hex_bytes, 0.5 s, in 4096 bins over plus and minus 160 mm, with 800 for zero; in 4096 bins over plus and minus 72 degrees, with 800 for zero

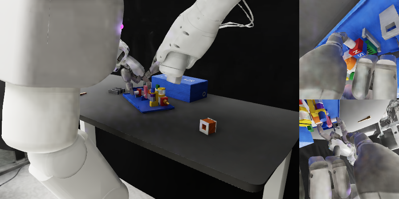R 4 191 947, -43 76 49, -41 32 -85, 28, tips -42 -81 195, -39 -115 195, -19 -80 97, 0 -82 92, 20 -87 81. L -51 305 1093, 3 100 -9, 92 0 38, 52, tips -49 71 199, -46 131 199, -17 78 100, 1 80 93, 21 82 84. Camera 347, 0 30 95, 100 0 0

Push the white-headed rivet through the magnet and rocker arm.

800800800800800800B088008008008008008008008008008008008008008008007FA82B7FE80480281C706800800800800800800800800800800800800800800800
